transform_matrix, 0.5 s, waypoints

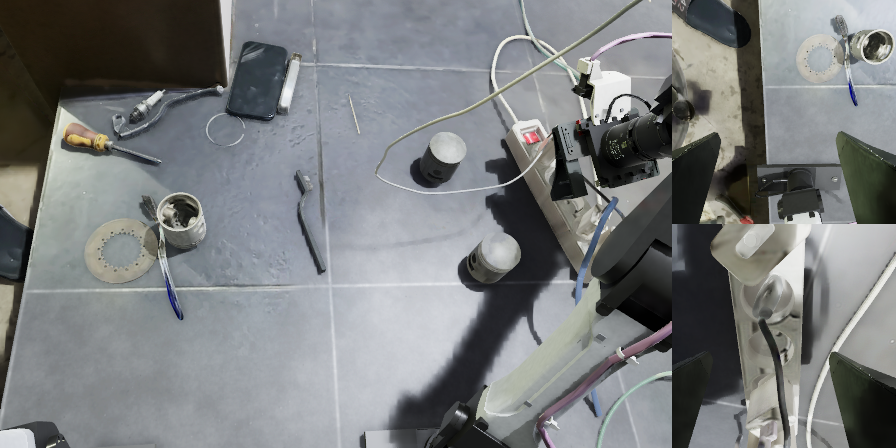R 358 -470 72, 33 9 -94, 26 -97 0, 87. L 272 275 303, 45 -2 -89, 0 -100 1, 87. Camera -3 -3 711, 42 -13 -90, -6 -99 12
right matrix: 0.906 0.258 0.334 0.358 0.241 -0.966 0.093 -0.470 0.347 -0.003 -0.938 0.072; gripper: 0.087
left matrix: 0.893 -0.005 0.450 0.272 0.002 -1.000 -0.015 0.275 0.450 0.015 -0.893 0.303; gripper: 0.087

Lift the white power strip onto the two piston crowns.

right matrix: 0.918 0.272 0.290 0.360 0.259 -0.962 0.083 -0.468 0.301 -0.001 -0.953 0.038
left matrix: 0.892 -0.005 0.452 0.272 0.002 -1.000 -0.015 0.275 0.452 0.014 -0.892 0.303
